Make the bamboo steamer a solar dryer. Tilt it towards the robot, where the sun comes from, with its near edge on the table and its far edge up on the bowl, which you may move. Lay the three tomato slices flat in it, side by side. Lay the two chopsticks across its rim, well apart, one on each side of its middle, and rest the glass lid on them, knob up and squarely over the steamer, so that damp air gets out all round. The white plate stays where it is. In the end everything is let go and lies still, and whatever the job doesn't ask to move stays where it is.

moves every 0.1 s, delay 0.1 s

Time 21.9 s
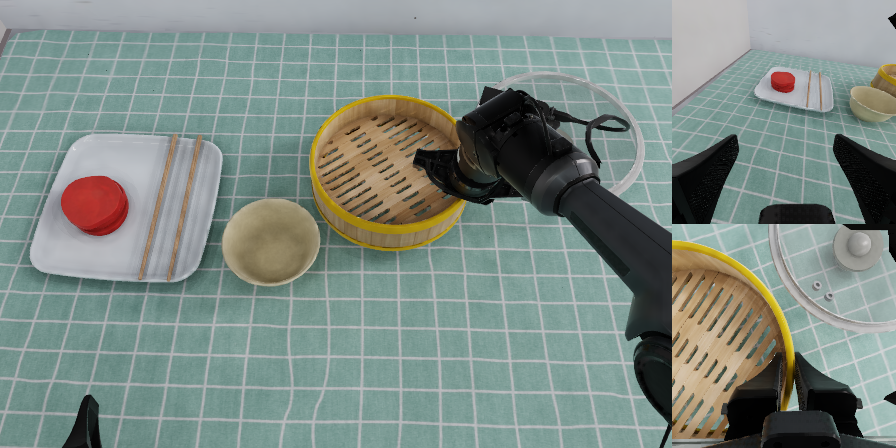C561 R543654348513593534594500465011 L424642275488536592598492516100

R486455474505497500490
R480465465505495500490
R478476461503495499490
R479483462503495499490
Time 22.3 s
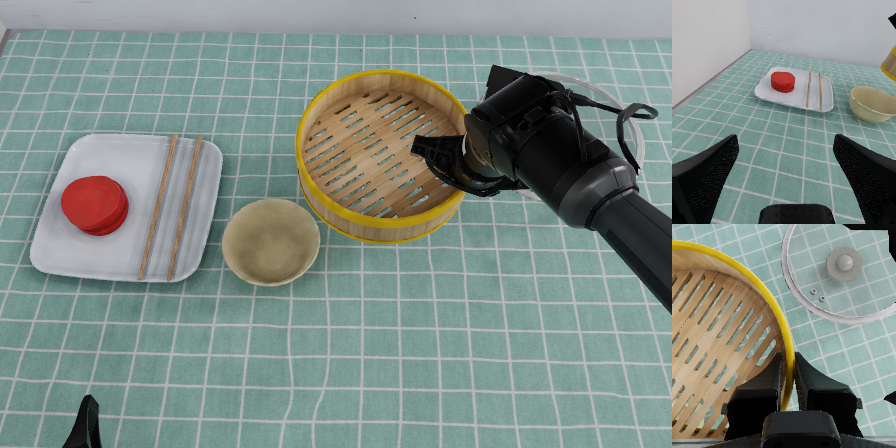C561 R539638341510590542595504469011 L424642275488536592598492516100

R485490475502497499490
R485496475503497499490
R483501471504496499490
R480504464505495499490
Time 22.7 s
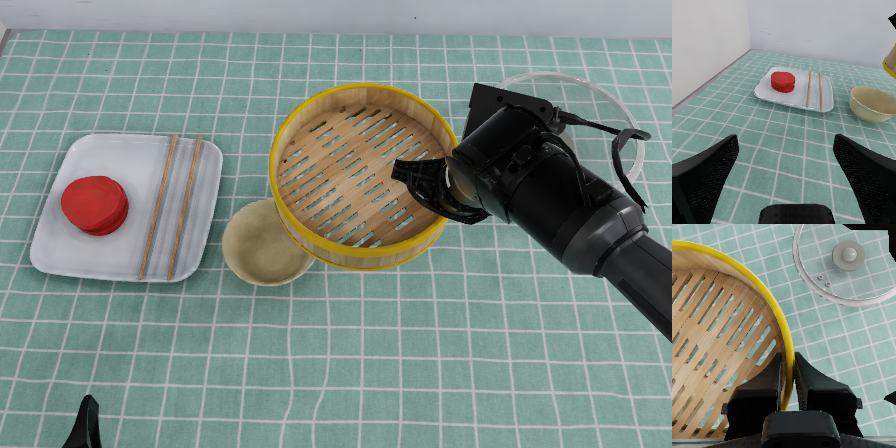C561 R533634332509589545596504473011 L424642275488536592598492516100

R483503473504496500490
R483508475504496500490
R482513475504497500490
R485515476504497500490
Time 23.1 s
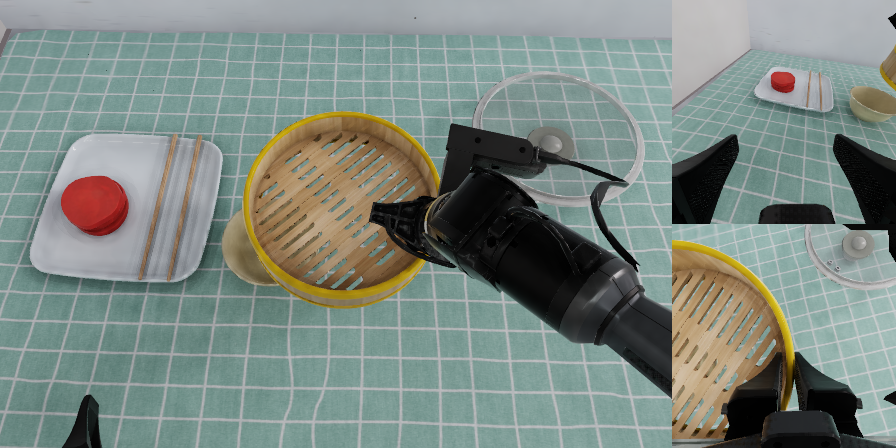C561 R527635322507586550597505478011 L424642275488536592598492516100

R482517472504496500490
R480517470505496500490
R479519468505496500490
R485515477504497500490
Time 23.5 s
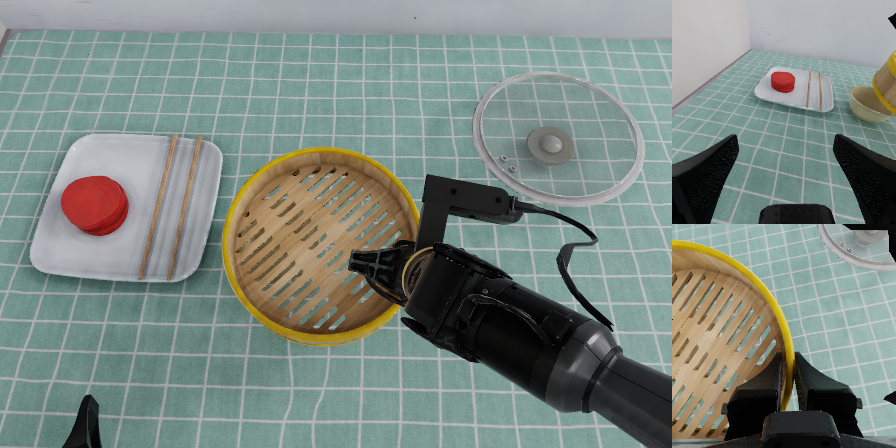C561 R522639314505584553598506482011 L424642275488536592598492516100

R485515477504496500490
R484516474504496500490
R483518471505496499490
R486515476504497499490
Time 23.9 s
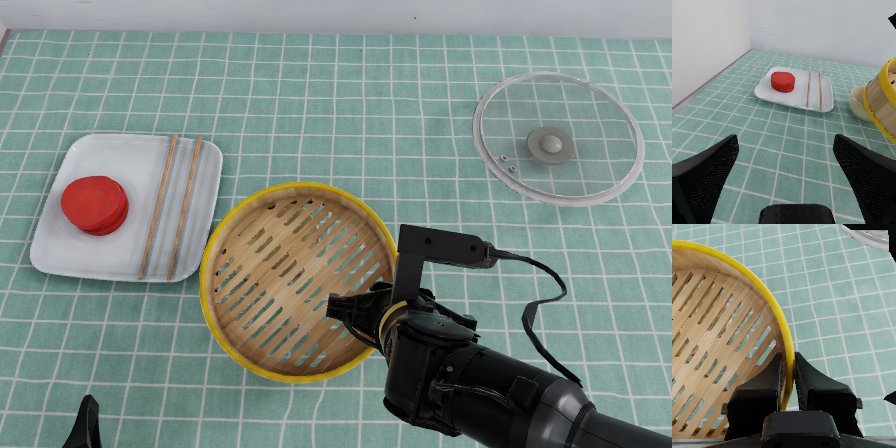C561 R515645305502581558599507487011 L424642275488536592598492516100

R488515481503498499490
R491516485502498498490
R493518487502499498490
R495519488502499497490
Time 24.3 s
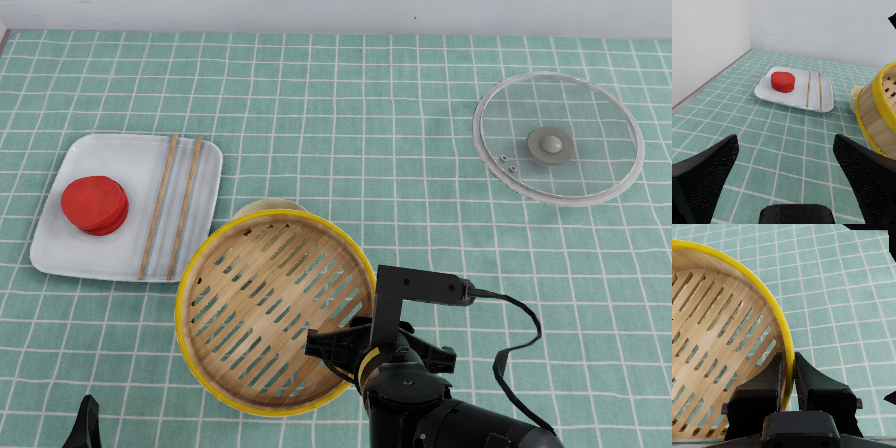C561 R509647299498579561599510491011 L424642275488536592598492516100

R498516492501499497490
R499515496501500497490
R500515499500500496490
R501516500500500496490
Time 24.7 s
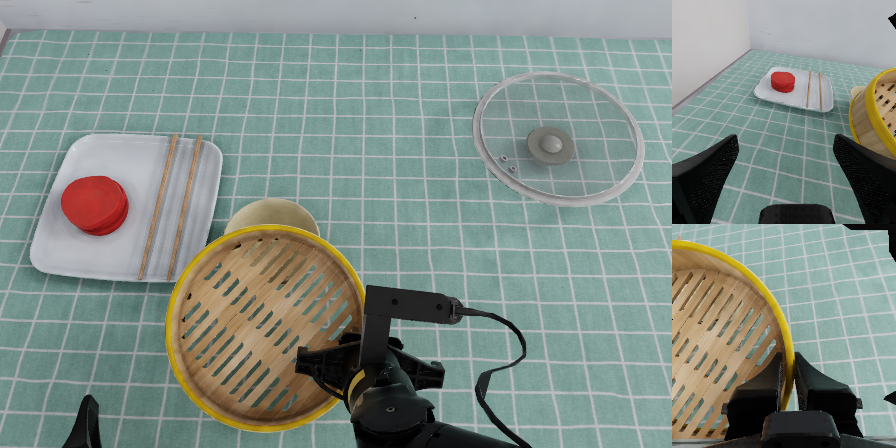C561 R507650296497578562599510492011 L424642275488536592598492516100

R500516500500500496490
R499514500500500497490
R499514500
R500510501
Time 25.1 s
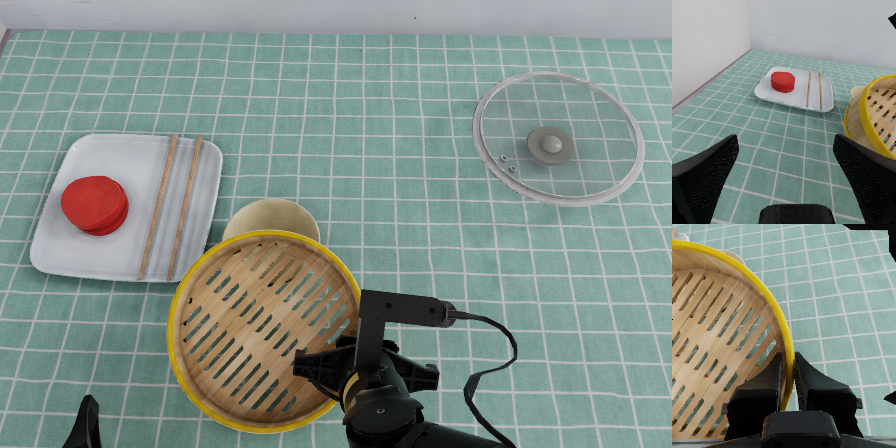C561 R506654296498579562599509492011 L424642275488536592598492516100

R501508501
R502505501
R502505501
R502505501
R502505501
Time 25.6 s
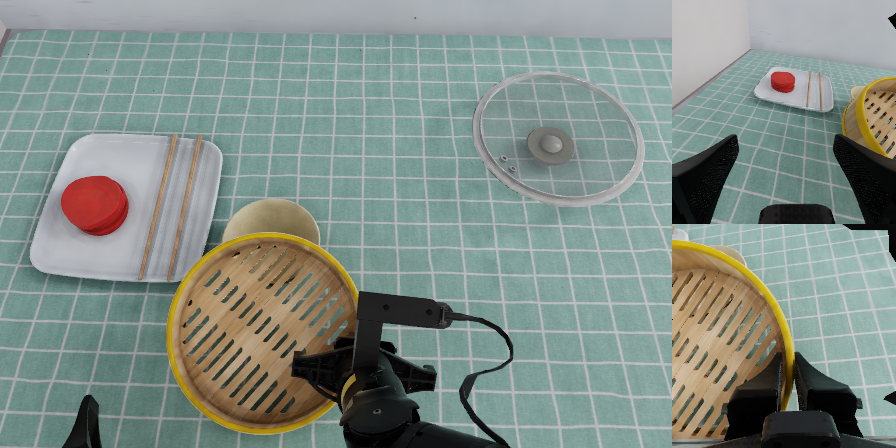C561 R506655296498579562599509492011 L424642275488536592598492516100

R502504500
R502502500
hold
hold
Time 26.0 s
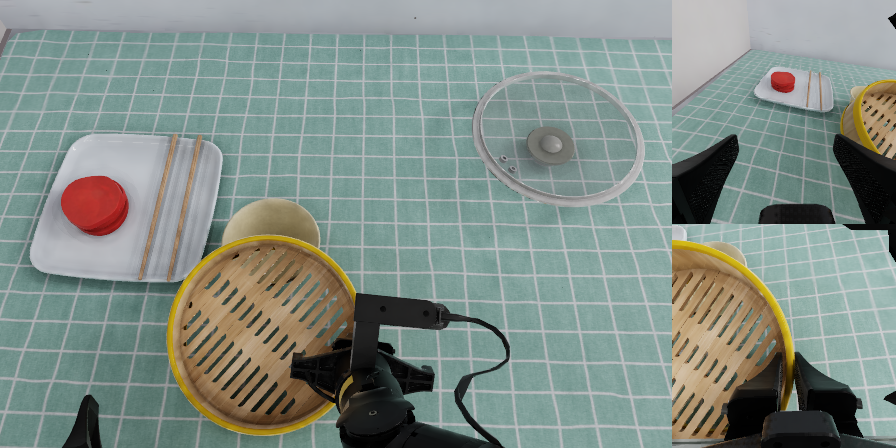C561 R506656296498579562599508493011 L424642275488536592598492516100

hold
R501500500500500499522
R501500500501500499522
R502501500500500499517
R504503499
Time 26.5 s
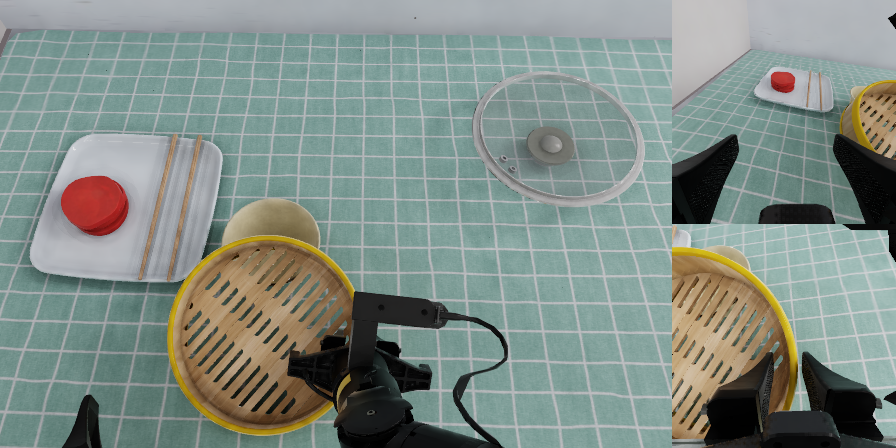C561 R505655297497578562599509493030 L424642275488536592598492516100

R505504499
R504503498
R504503498
R503503498
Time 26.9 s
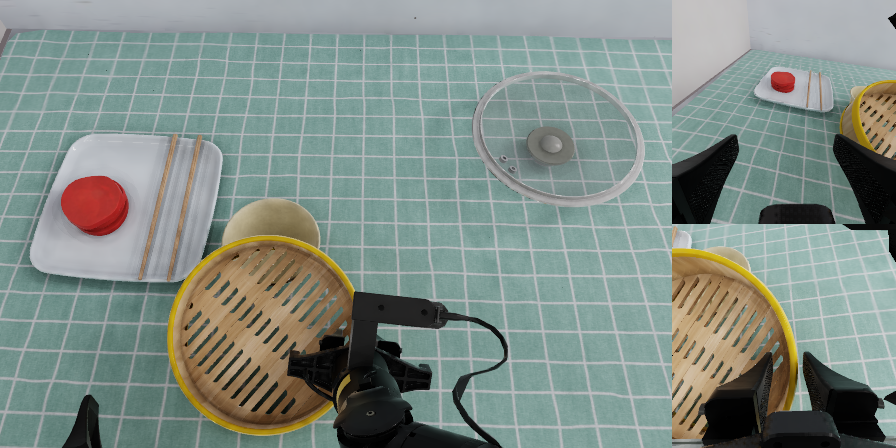C561 R505655297498578563599509493032 L424642275488536592598492516100

R502502499
R502502499
R501501500
hold
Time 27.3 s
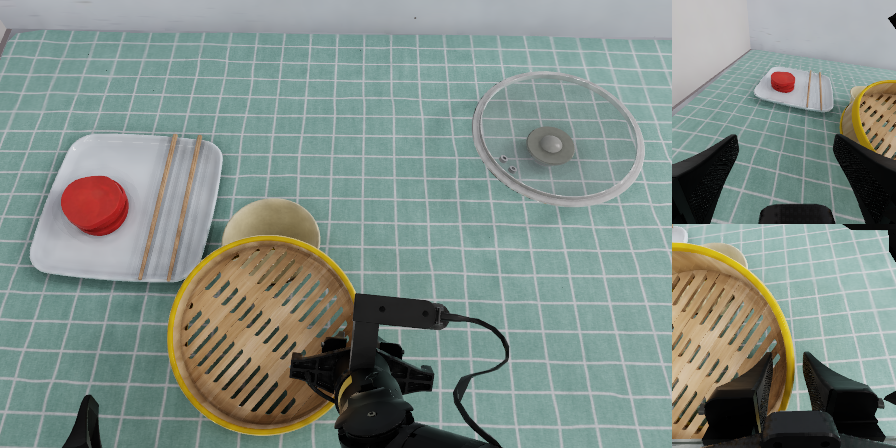C561 R506656296498578562599508493032 L424642275488536592598492516100

hold
hold
R500488490 L499500511495500499500
R500477481 L498501521489500498500
R501469475 L497497529488500498500
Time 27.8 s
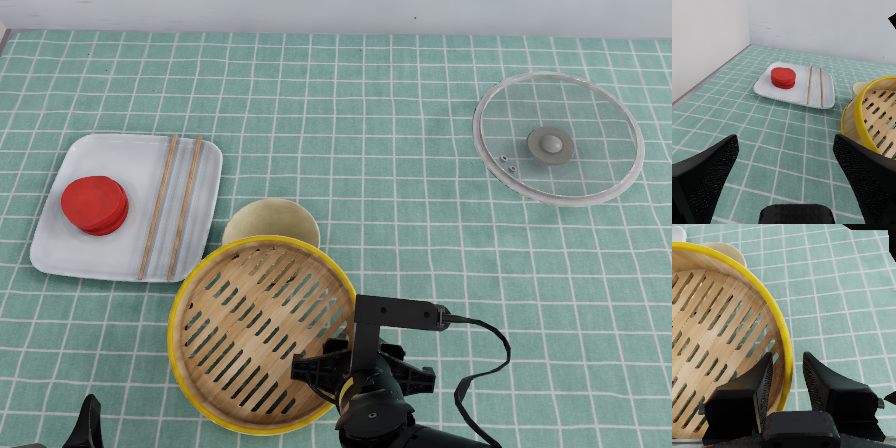C561 R506654295499578562599508492032 L424644276488542590598492516100

R513478486497496496506 L496492537487500497500
R524488499495491493506 L495493543485499496500
R522496504495491494500 L496495533489499497500
R523504511495489494500 L496496534488500497500
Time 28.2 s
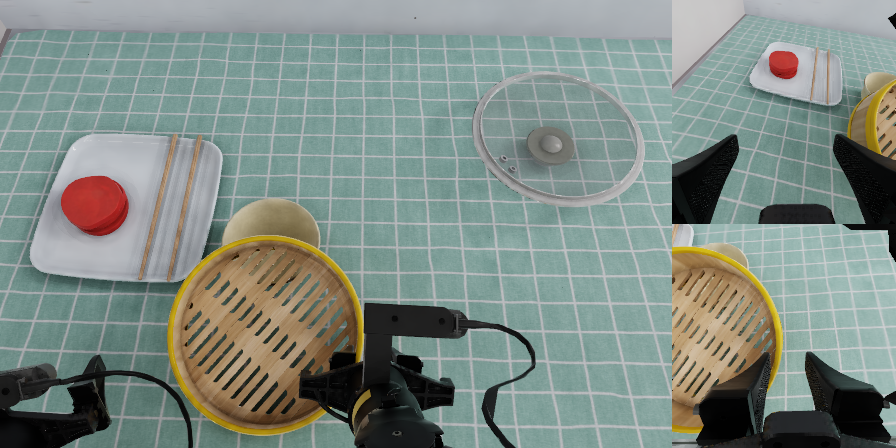C561 R510648291500581559600502497037 L423644286490558581598492518100

R521508516494486494500 L495499536485501497500
R516507516496487496500 L496499531487501498500
R517507518497486497505 L496502531486503499500
R519507521497485497505 L496506534485505499500
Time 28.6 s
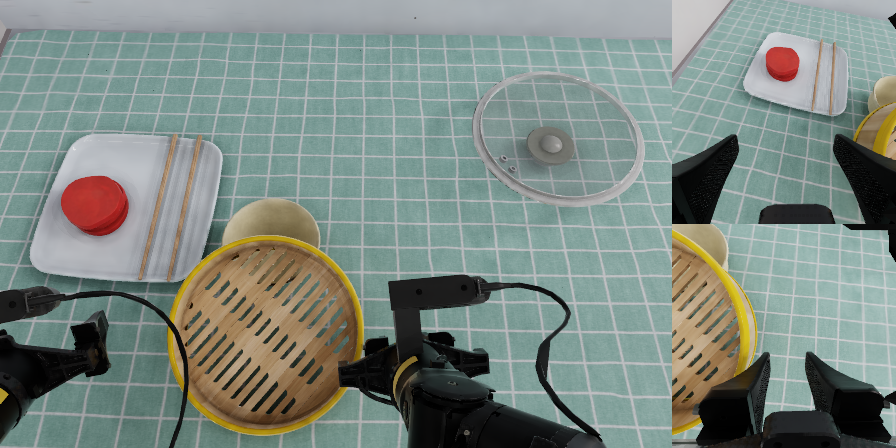C561 R519650295500584554599494510038 L422643297492569572598493518100

R518506520498486498500 L496506531486506500500
R521505523500485498500 L496505530488508501500
R523504525501485499500 L496506529489509501500
R522503526502485499500 L496506527490509501500
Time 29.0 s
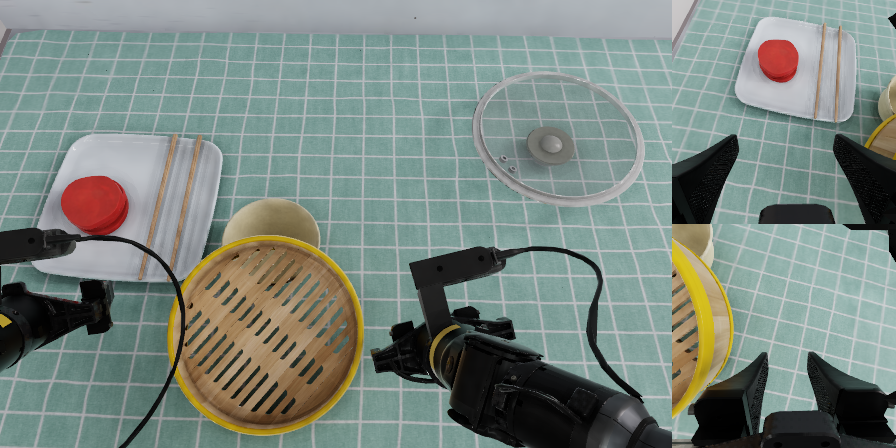C561 R527653301496587550597491524041 L421645308496579561599497512100

R524501527504485499500 L496506529490511501500
R526499528506486499500 L496507530489511501500
R526498528508487499500 L496506530489511502500
R528496528509488498505 L497506529490511502500
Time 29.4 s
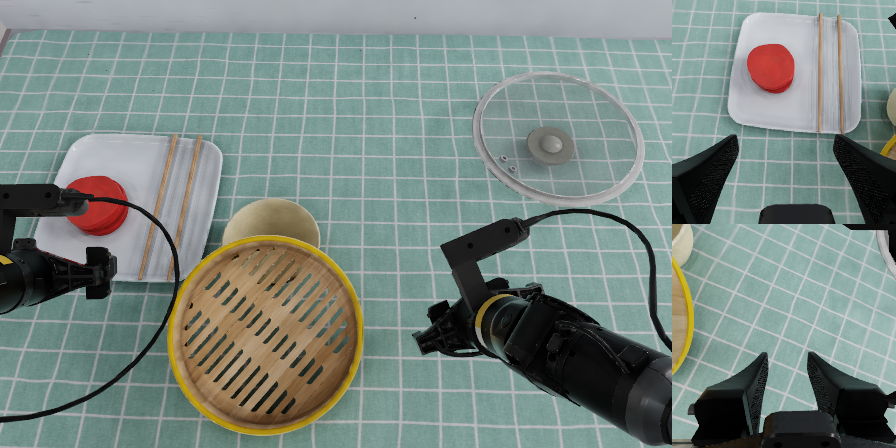C561 R537655309491586550591487538041 L420647318500585552600500500100

R530495527511489498505 L496506528490511502500
R530493526511490498500 L496506526490511502500
R518493518508494499500 L494507528488513503500
R506493512506496500500 L494507529488513503500
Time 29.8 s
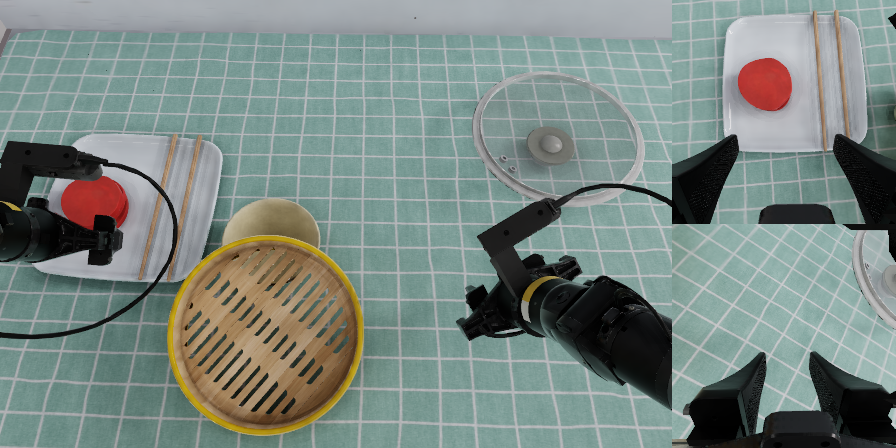C561 R548656316489583555585480548046 L419648328504590543599501488100

R499494507504499502500 L494506527489512503500
R497494505503499502500 L496504516492508502500
R497495504503500502500 L498504512493507502500
R498495504502500502500 L498503511494507501500
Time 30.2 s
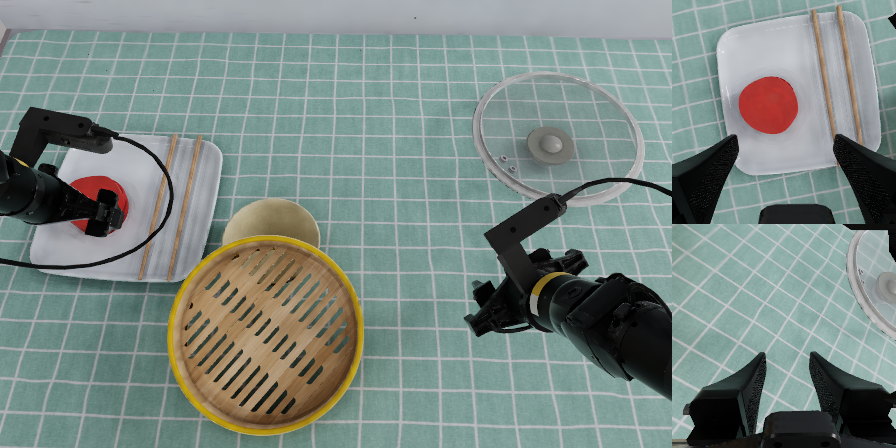C561 R549655317488582556584478549046 L417650337506594534597502478100

R498496504 L498503512494507501500
R499497503 L498503510494506501500
R499497502 L499503507495505501500
R499498501 L499502506495505501500
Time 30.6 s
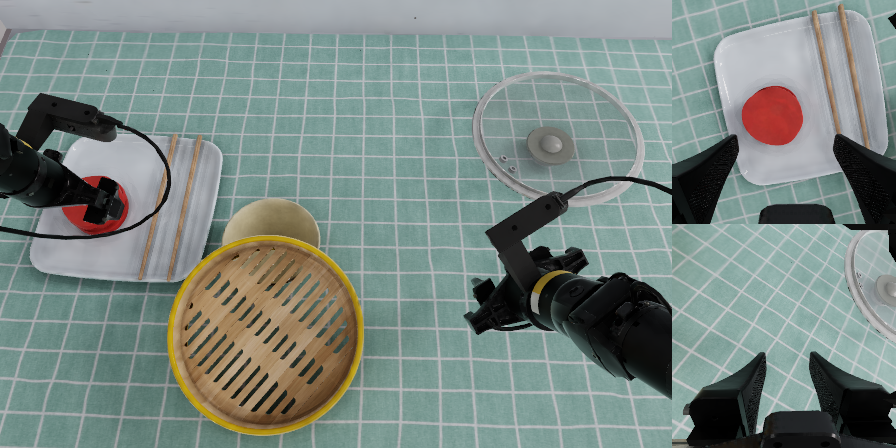C561 R548655318487581557585479549046 L416651342507596529596502472100

R499498501 L499502506496504501500
L499501506496504501500
L500502505496504501500
L501501502497504501500
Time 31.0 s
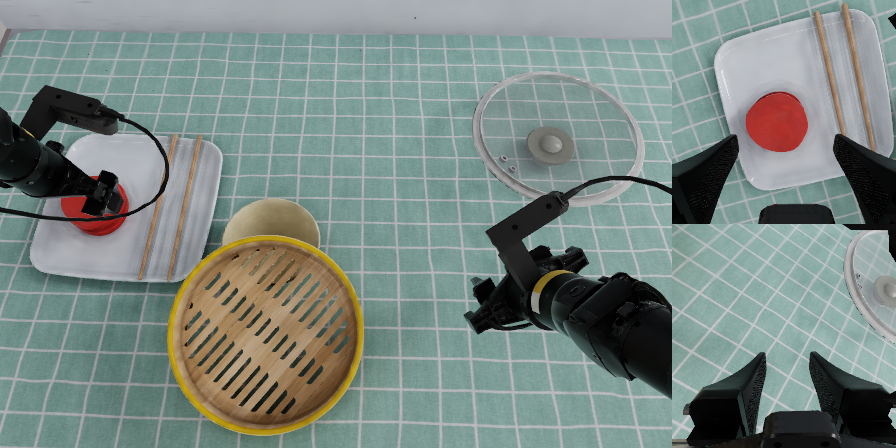C561 R548654318487581558585479549046 L415652345506596526595502469100

L502501500498503501500
L502500499
L502500499
L502500499
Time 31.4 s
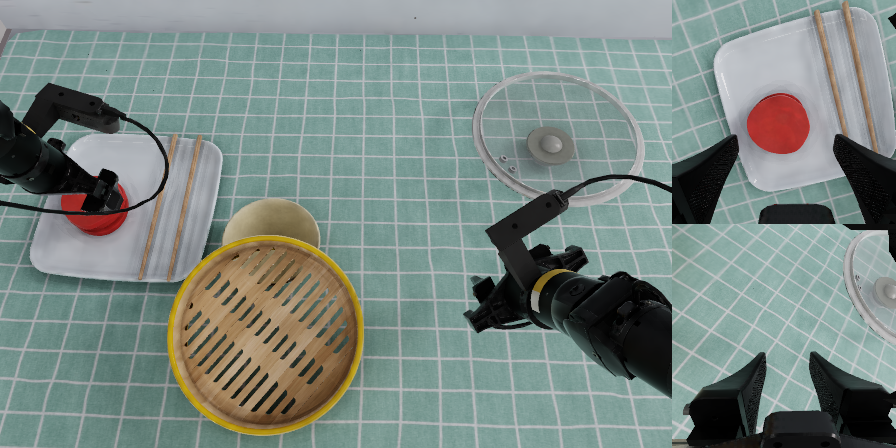C561 R548654318487580558585479549046 L415652345506597524594502467100

L502500499
L502500499
hold
hold
hold
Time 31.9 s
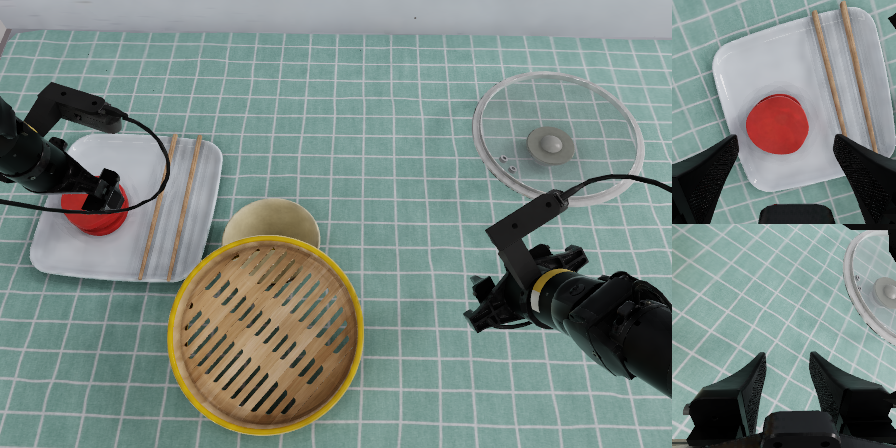C561 R548654318487580558585479549046 L415652345506597524594502466100

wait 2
L498508504498500499500
L497514508497500499500
L496518509496500499500
L496516507496500499500
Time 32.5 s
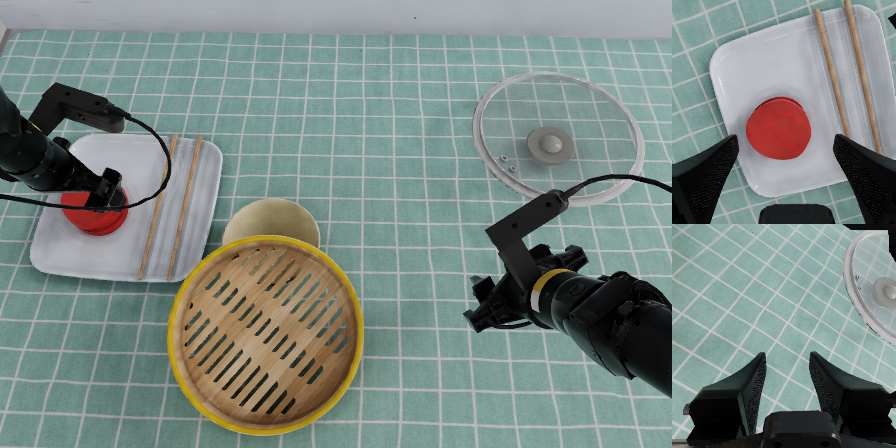C561 R548654318487580558585479549046 L415654347507597522594501465100

L496513504
L497510501
L498509500
L498509500
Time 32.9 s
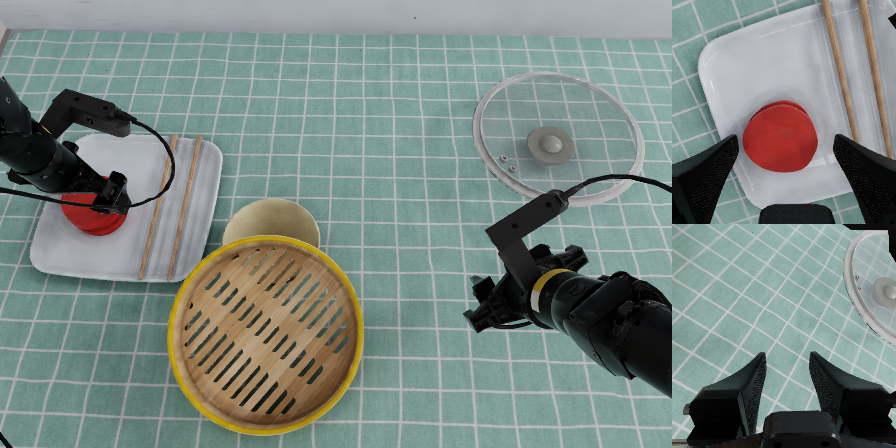C561 R548654318487580558585479549046 L415659348507598519594500465100

L498511500
L498512501
L498509501
L498506501
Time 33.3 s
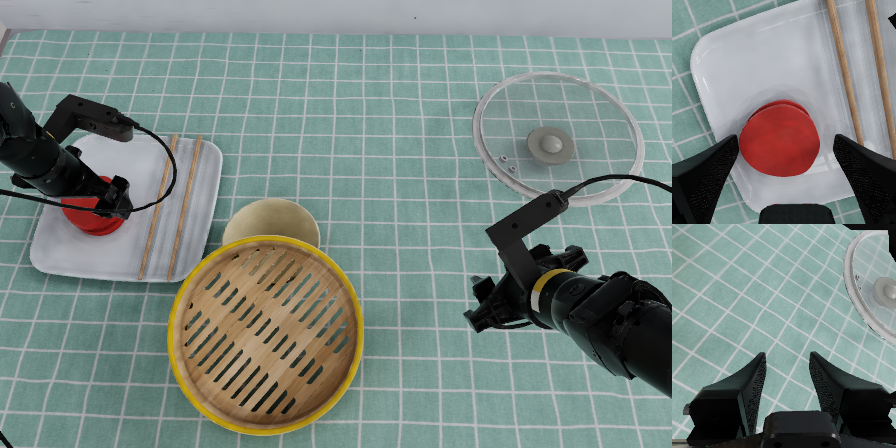C561 R548654318487580558585479549046 L415661348507598518593499464100

L498504501
L499503501
L499503501
L499502500
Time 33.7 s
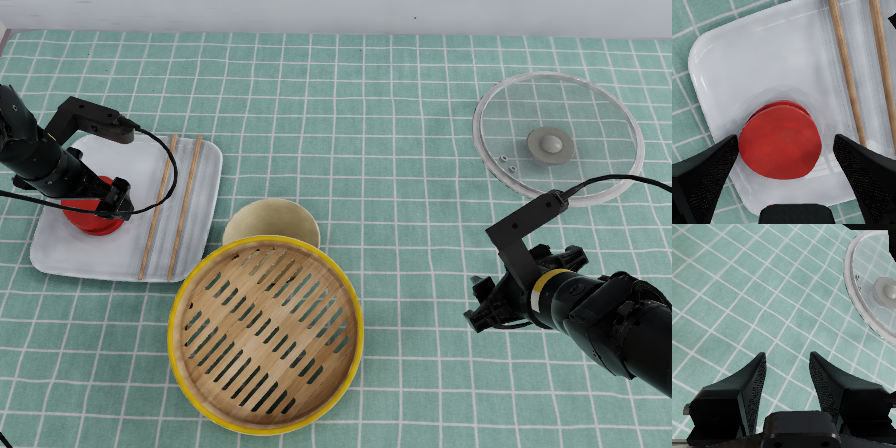C561 R548654318487581558585479549046 L415662348507598518593500464100

hold
hold
hold
hold
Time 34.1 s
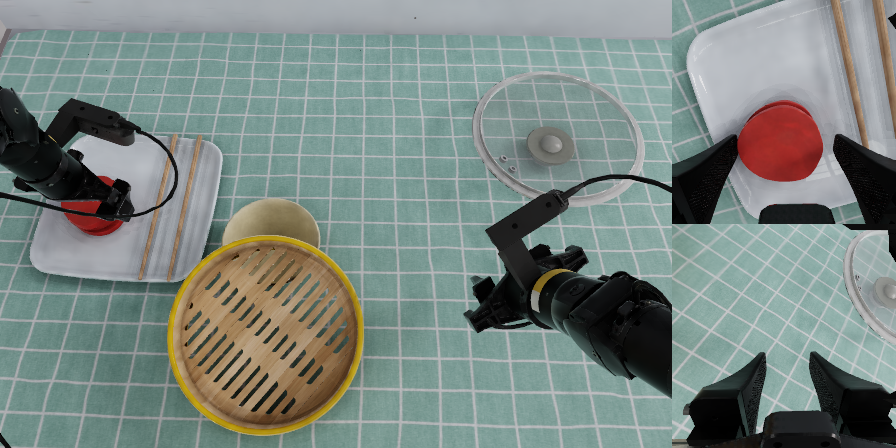C561 R548654318487581558585479549046 L415663348507598518593500465100

hold
hold
hold
L500499500500500500468
L500499500500500500468
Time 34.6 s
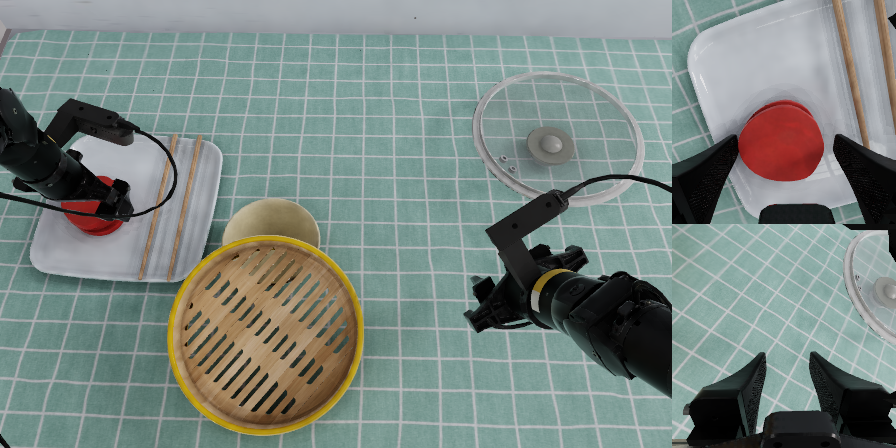C561 R548654318487581558585479549046 L414663348507598518594500465094

L501499500500500500481
L501499500500500500484
L501499500500500500484
L501500500500500500484
L505484496
L508469492
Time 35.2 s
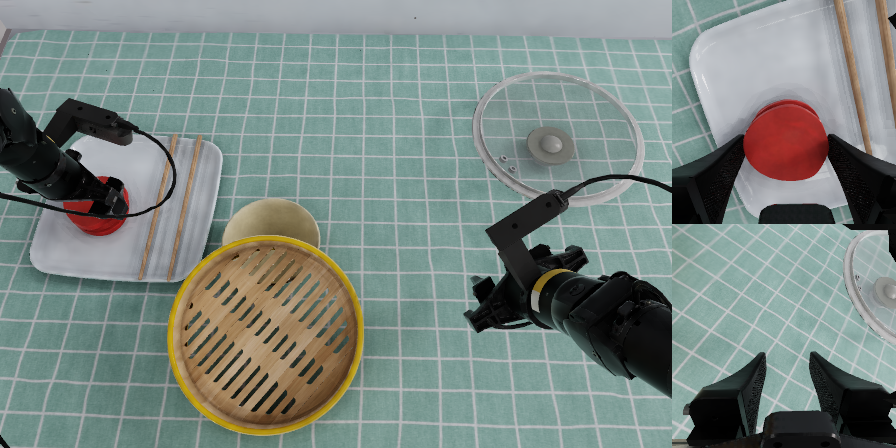C561 R548654318487581558585479549046 L414662348507598519594500465084

L507471493
L506481495
L503491498
L501496499
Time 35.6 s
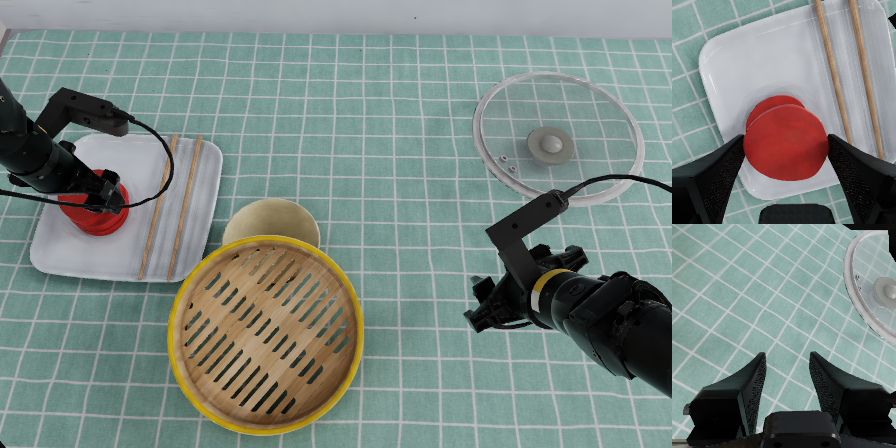C561 R548654318487581558585479549046 L416656346508598519594499465084

L500496500
L500496500
L500496500
L500496501
L500497501
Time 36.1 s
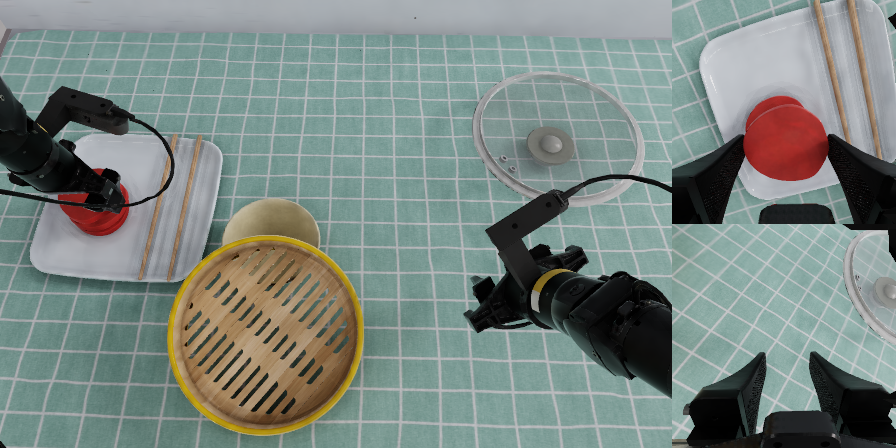C561 R548654318487581558585479549046 L416655346508598519594499465084

L499499500
hold
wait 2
L511494493502499499490
L523488486503499499490
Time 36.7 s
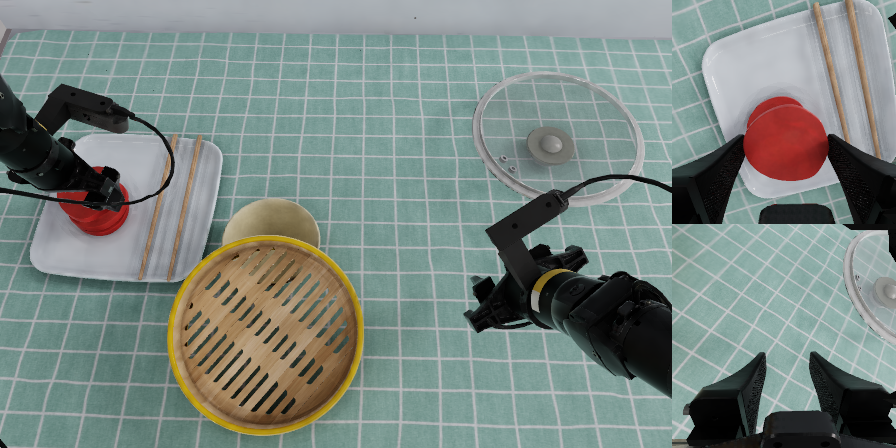C561 R548654318487581558585479549046 L416654346507598519594500465084

L533484480504500499490
L526488488504500500490
L526488488505500500490
L527488486505499500490
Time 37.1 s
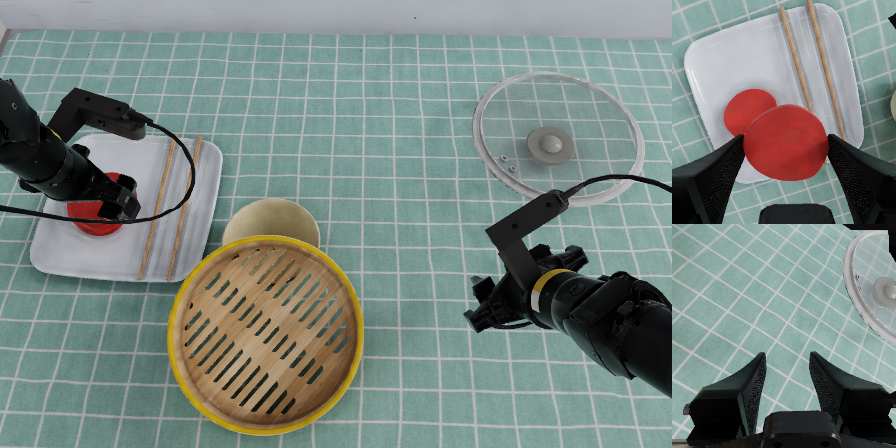C561 R548654318487581558585479549046 L425649340508597521594500465084

L532485483506499500490
L524489489505499500490
L525489489505499500490
L526488486505499500490
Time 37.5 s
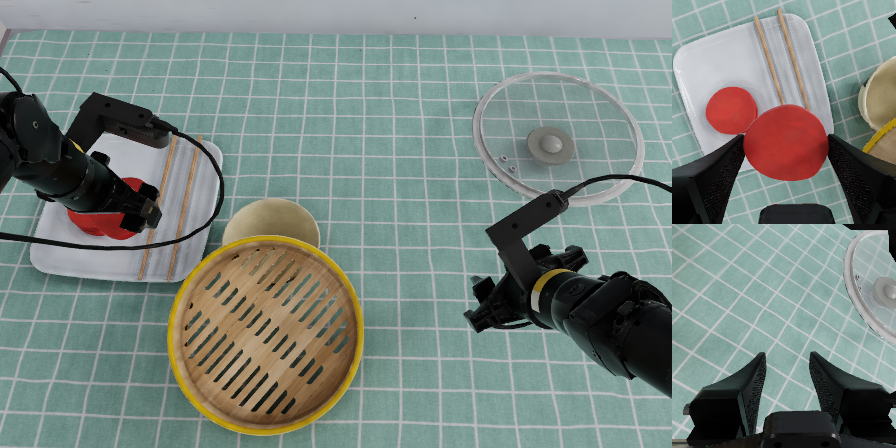C561 R548654318487581558585479549046 L434644334508596526594502465084

L532485483505499500490
L524489488504500500490
L525489488505499500490
L527488486505499500490
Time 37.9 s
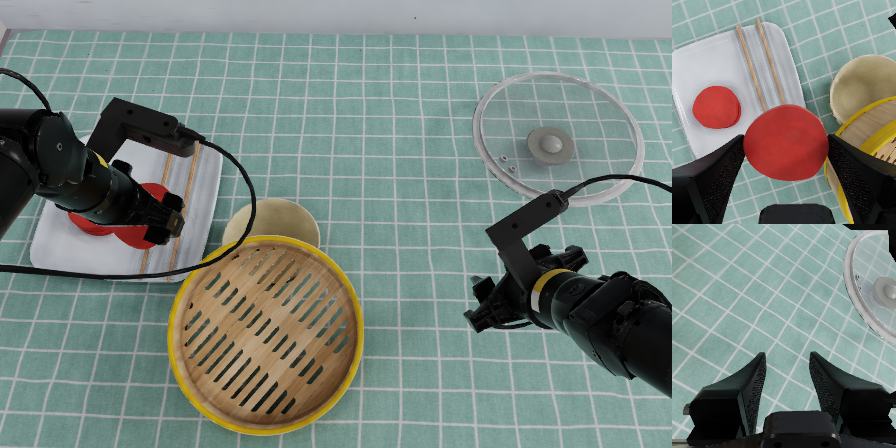C561 R548654318487581558585479549046 L442639329508595529594503465084

L528488485505499500490
L531488484505500500490
L532490483506499500490
L532491483506499500490
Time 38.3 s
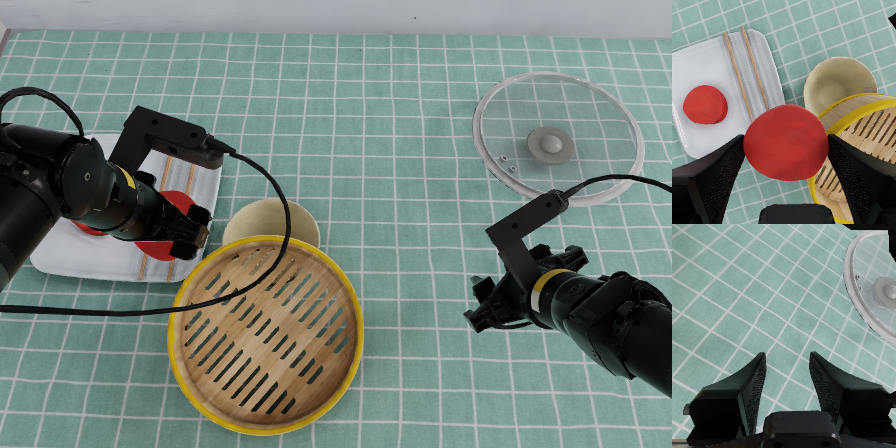C561 R548654318487581558585479549046 L452634323507594534594506465084

L534497483506499499490
L536501482506499499490
L538505481506499500490
L527505487505499500490
